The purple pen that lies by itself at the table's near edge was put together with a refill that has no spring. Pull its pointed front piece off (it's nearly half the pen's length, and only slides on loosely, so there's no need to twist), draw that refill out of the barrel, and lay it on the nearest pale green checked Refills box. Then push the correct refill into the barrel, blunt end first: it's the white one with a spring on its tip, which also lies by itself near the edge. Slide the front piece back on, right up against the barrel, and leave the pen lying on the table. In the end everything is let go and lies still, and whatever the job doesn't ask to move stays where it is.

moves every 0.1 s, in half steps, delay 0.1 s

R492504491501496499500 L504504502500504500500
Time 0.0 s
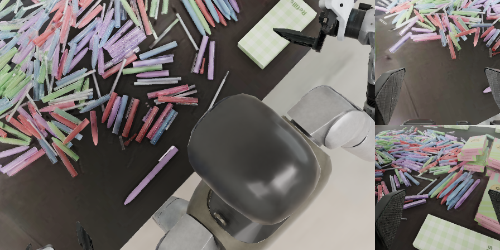C581 R540723341411530535538503592082e579725283 L444724244470560575592496540083e490720199

R482508484502490496500 L508508506500508500500
R477512478503488494500 L510510507499512501500
R477512475502486493500 L511510509499514501500e513486488
R477512475502486493500e510488488 L513510507499514501500e516482485
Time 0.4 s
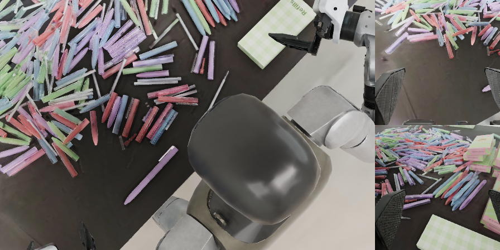C581 R537725339410531532534503594082e579725282 L445726244473560576593496536083e491720198

R475512474503486492500e514486489 L512508510500514500500
R479506481504488496500 L507502510500510503500
R479504481504488499500 L507504507500510503494
R479506481503488497500 L510506507499512501494
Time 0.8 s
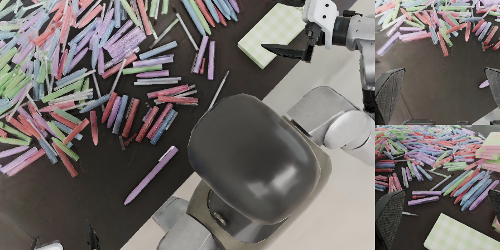C581 R534727335409534525527501596082e580724280 L447727245478560577595496530081e493718197

R478510477503488494500 L511510506499514501500e509484489
R477512475504488493500 L511510506499512501500e510482488
R475512474504486493500e510490493 L512508510501514501500
R477512475503486494500e511488498 L511506512501514501500
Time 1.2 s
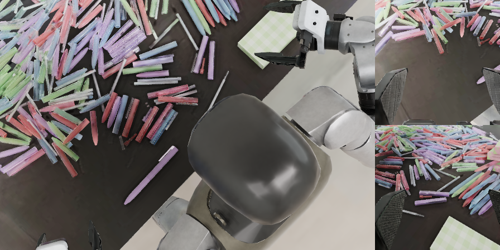C581 R530729331409536519520499598082e580724280 L449729246484560578597497522077e494716195

R482508481502490496500 L508504506499510501500
R479506481503490497500 L507506504499510501500
R478508480503488494500 L508506506499512501500
R477512475503486494500 L511510506499512501500e502484490
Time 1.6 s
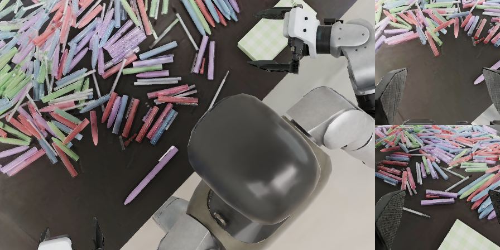C581 R527730328408538514514498599082e581723279 L450730248488560579598496517077e494716195

R477512475503486494500 L511510506497512503500e502482490
R477512475503486494500 L511508509500514503500
R475510474503486494500 L511506512500514503500
R482506481504490496500e511490506 L508504506500510503500
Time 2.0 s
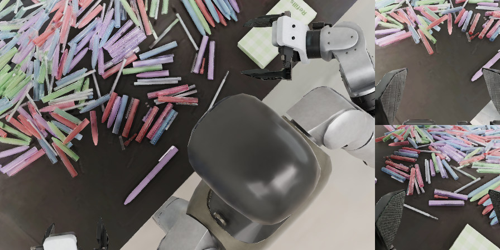C581 R522733324409541506506497600082e582723280 L452733249494561579600497509077e495714194

R482506481504490496500e513488507 L508504506499510501493
R479506478503488497500 L508506506499512501493
R474506472503486497500 L510508507499512501500
R475510474503486494500 L510508507500514503500e496486493
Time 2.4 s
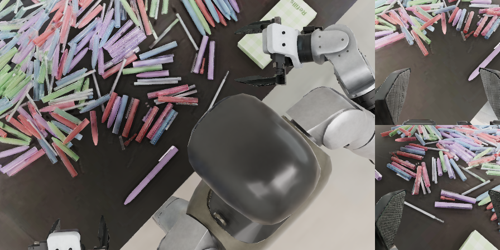C581 R519734321410543502500496600082e583722281 L454734250499561579600497503070e494714194

R475510474503484494500 L510508507500514503500e496484493
R475512474503486494500 L511508509500514503500
R482508481502490496500 L508502509501510501500
R484506480502490496500e508490514 L508504506499510501500
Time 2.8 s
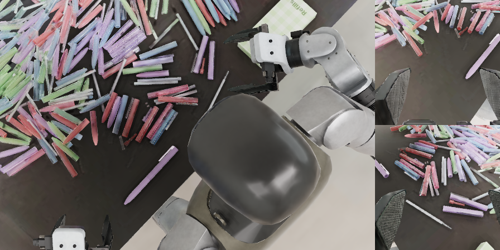C581 R515736317412546495492495600082e583722284 L456736251505561579600497496070e493712193

R481508477502488496500e509490519 L508506506499510501500
R475506471503486497500 L510508507500512503500
R474506470501486499500 L510508507500514503500
R477508472502486496500 L510508507500514503500e490488495
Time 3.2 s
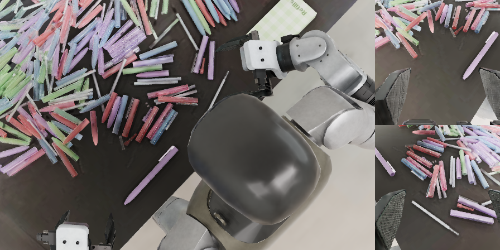C581 R512738314413548490486495599082e584721286 L457737252509562578600498491070e493712193

R477510472502486496500 L511508509500514503500e490486495
R485508478502490496500 L508504506501510501500
R485508478502490496493 L508502509501510501493
R482506475503488497493e501494527 L510504507501510501493
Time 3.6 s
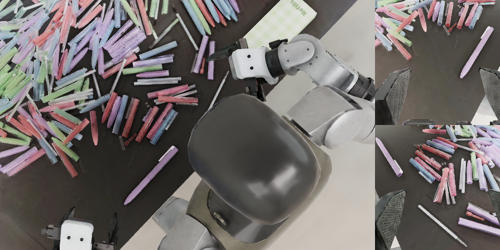C581 R509740310416551484479495598080e583721290 L459739252514562577599498484067e491711193

R480508473504486496500e498494532 L511506509500514503500
R478508468502486496500 L510508507500514503500
R475506468500486497500 L511508509499514501500
R478510468502486496500 L511508509499514501500e487488498
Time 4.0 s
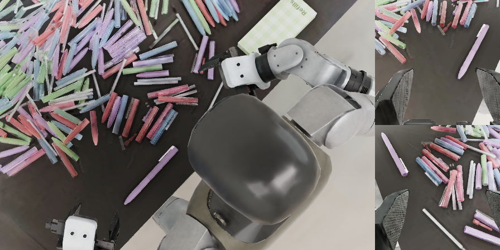C581 R505741306418554478471494595076e582721295 L461741254519563576597498477064e490711193

R488506478502490496500 L508504506499510501500e490486495
R488506478502490496493 L508502506501510501500
R484506477502490496493 L510502507503510500500
R481508471503488497500 L511506509501512501500
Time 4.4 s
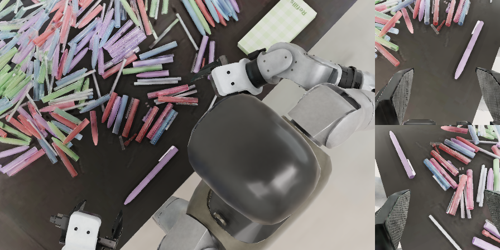C581 R503742303421556474466495594071e579722299 L462742254523563574596498471064e488710193

R481510468503486494500e481502535 L511508509500514503500
R481510468503486494500e476500539 L511508509500514503500
R481508468500484494500 L510508507500514503500
R483508464499486496493 L511508506500514503493e484490501
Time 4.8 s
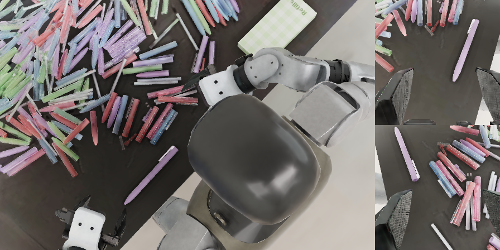C581 R498744298425559469458493590070e574723305 L464744256529563572593499464064e486710194

R483510467500486494493 L511508506500514503493e482488501
R484512468502486493500 L512506510501514501500
R482510470503486494500 L512504510503514500500
R484512471503488494500 L511506512501514501500
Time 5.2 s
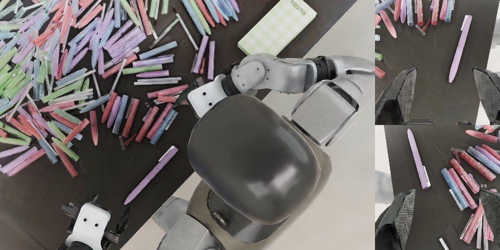C581 R495745294430561463450495587063e569725309 L466746256534564569590498457057e484710194

R481512471500488494500 L511508509499514501500
R481512471502488493493 L511508509499514501500
R482512473503488494493 L513508507499514501500
R484512471503488494500 L513508507501514501500
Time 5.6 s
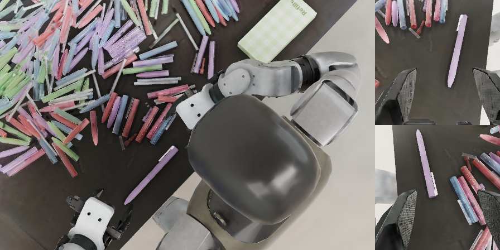C581 R492747288436564458443496582057e561727312 L468748258539565566587498450057e482710196

R484510474503488494500 L511508506501514501500
R482508475503488494500 L510506507501514501500e483492505
R484508480503488497500 L510504507500512503500e481490504
R486508483503490497500 L507502507501510501500
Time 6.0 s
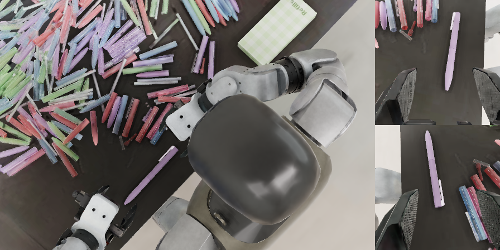C581 R489749283441566454437498577056e554728313 L470750258544566561582498443057e480711197

R486506485503492497493 L507500510503508500493
R485502484503492500493 L507502507501508501493
R488504487503494500500 L505502506501508501500
R489502488503494500500 L504500504501508501500
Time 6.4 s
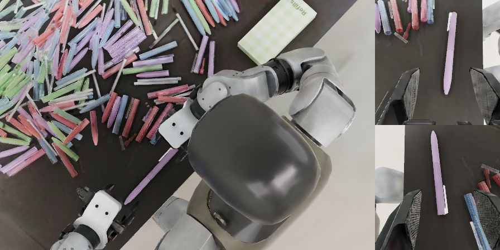C581 R487751281445568452434499575050e550729314 L471751259546565560580498440051e478711197

R488500490503494500500e477494511 L503500506501508501500
R486500491503494500500e476492512 L504500504501508501500
R490500487500494500500 L504500504500506503500
R492498488501494501500 L503500503e490490501
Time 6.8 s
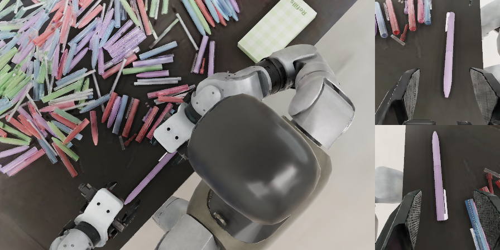C581 R486752280447570451431499573050e547728315 L472752260548565559578498438051e477711198

R490496490501494501500 L501498504501506501500e489490502
R489496491501494501500 L503496506503506500500
R489498491 L504496507
R490498490501496501500 L503496506503504500500
